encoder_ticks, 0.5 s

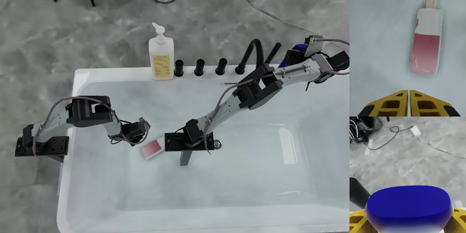R joints -70 131 119 -48 -58 -50, 312 -760 658, 89 4 -46, 0 -100 -8, 55. L joints -79 151 61 19 -9 -23, 103 -63 251, 23 -28 -93, -81 -58 -2, 0. Camera -279 -222 1495, 36 -3 -93, -4 -100 2
1253,3541,3408,1501,1393,1477,55,1149,3766,2738,2262,1943,1783,0

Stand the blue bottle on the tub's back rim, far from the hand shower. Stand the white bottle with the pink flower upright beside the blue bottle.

1253,3531,3408,1504,1393,1477,15,1149,3764,2742,2261,1943,1786,0
